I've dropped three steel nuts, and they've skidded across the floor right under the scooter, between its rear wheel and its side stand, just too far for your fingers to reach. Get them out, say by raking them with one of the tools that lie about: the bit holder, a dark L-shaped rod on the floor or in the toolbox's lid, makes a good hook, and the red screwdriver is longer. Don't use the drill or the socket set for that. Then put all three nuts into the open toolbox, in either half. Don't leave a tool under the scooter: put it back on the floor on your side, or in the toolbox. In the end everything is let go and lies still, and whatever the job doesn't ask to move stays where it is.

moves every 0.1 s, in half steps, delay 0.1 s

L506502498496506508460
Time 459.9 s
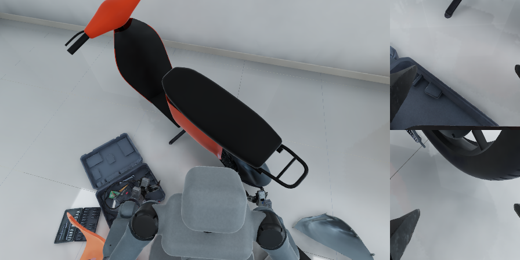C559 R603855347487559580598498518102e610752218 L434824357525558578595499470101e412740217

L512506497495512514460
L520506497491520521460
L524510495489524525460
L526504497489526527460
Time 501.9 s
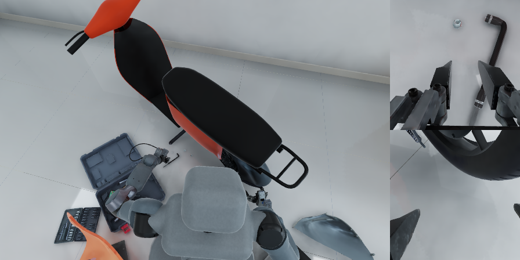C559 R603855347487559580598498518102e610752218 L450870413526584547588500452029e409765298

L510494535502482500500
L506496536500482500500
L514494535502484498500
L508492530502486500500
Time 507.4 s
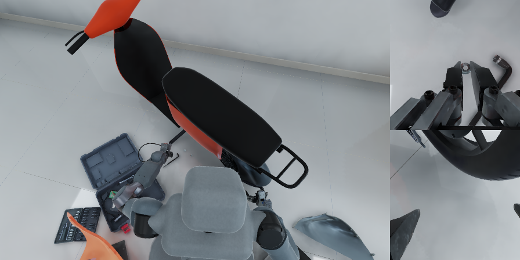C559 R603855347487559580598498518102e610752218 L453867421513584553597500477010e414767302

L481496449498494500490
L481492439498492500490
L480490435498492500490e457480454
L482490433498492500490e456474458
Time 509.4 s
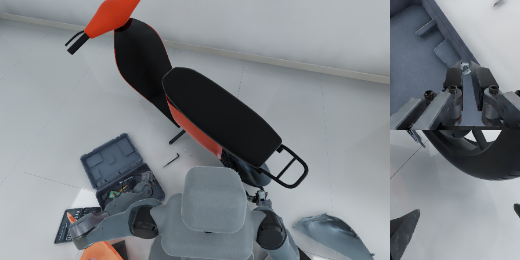C559 R603855347487559580598498518102e610752218 L424859364499586550600500503010e384740265

L460532466
L473548478
L485542487
L494534494
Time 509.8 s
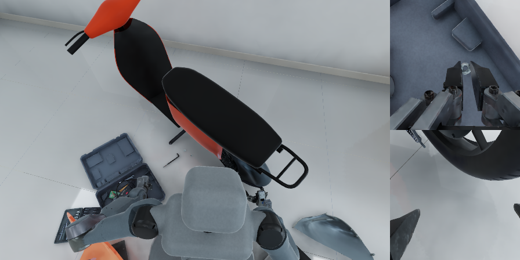C559 R603855347487559580598498518102e610752218 L417864358499587550600500502010e383737264

L498530500
L502530498
L500526500
L500518500
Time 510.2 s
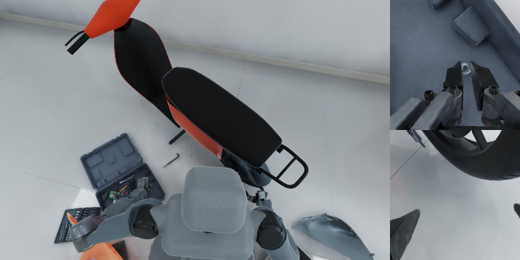C559 R603855347487559580598498518102e610752218 L417869358498587550600500503010e385741263

L500516500
L502516500
L502518498
L502516498
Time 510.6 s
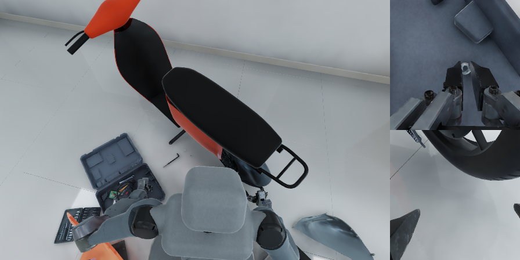C559 R603855347487559580598498518102e610752218 L417872358498587550600500503010e387743263

L502512498500500500520
L502506500500500498520
L502504500500500498517
L500502500500500500506e506506494
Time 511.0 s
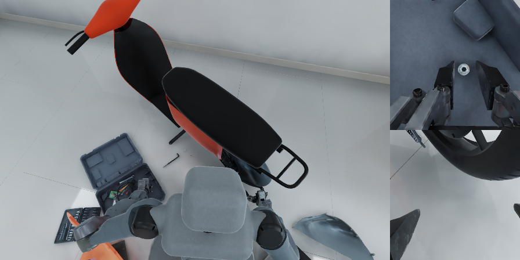C559 R603855347487559580598498518102e610752218 L417874358499587550600500503026e387744263

Le506506494
L504502498
L502502498
hold
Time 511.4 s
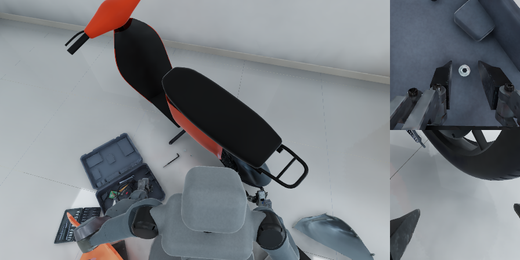C559 R603855347487559580598498518102e610752218 L417874358499587550600500503029e388745263

hold
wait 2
L500484500
L500466500
L502442504
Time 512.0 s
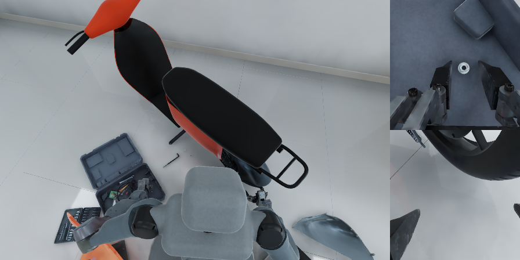C559 R603855347487559580598498518102e610752218 L417873357499587549600500503029e387743263

L506430506
L525436519
L542448528
L556470541
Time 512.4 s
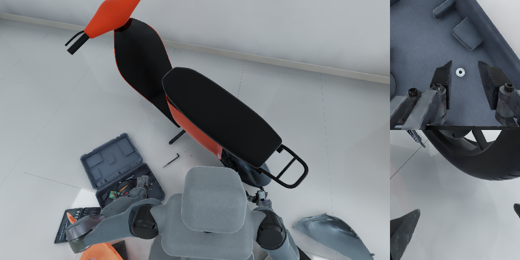C559 R603855347487559580598498518102e610752218 L419862359498587549600500503029e384738263

L561484549
L563496551
L559498553502502498500
L551500555502504500500
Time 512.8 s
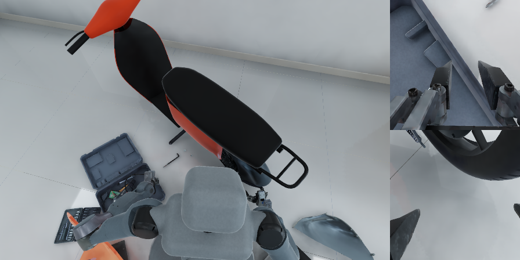C559 R603855347487559580598498518102e610752218 L429860366499587549600500503029e387744265

L545504556502506500500e534550526
L545506558502506500500
L543508560502506500500
L544506562502506500500
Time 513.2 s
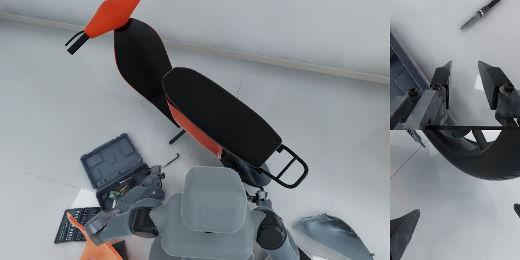C559 R603855347487559580598498518102e610752218 L439861376501587550600500499029e394754270

L541508560502506500500
L543508560502506500500e523522557
L541508558502506500500e521516561
L542506562502506502500
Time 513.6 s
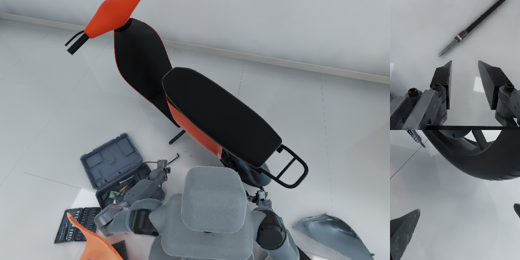C559 R603855347487559580598498518102e610752218 L449863389504586551600499494029e401761280

L543508560502508500500
L543508560502508500500
L537510558502506502500
L541508558502506500500e527506561
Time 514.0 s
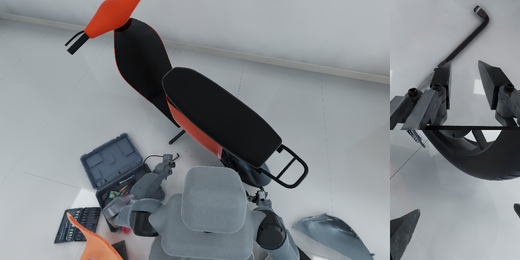C559 R603855347487559580598498518102e610752218 L458864401506585552599500489029e407765290

L541508558502506500500e526500565
L539506560502506502500
L543508558502508500500
L541510558502508500500
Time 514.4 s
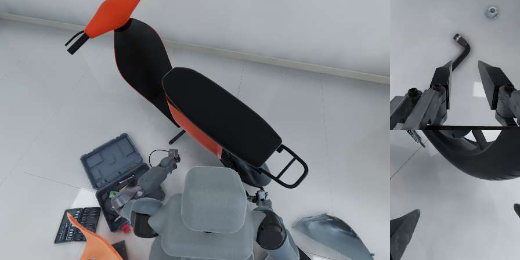C559 R603855347487559580598498518102e610752218 L467866412509585552599499484029e413767301

L531510556
L522504537
L518504529500504502500e512488539
L518506529e510486541
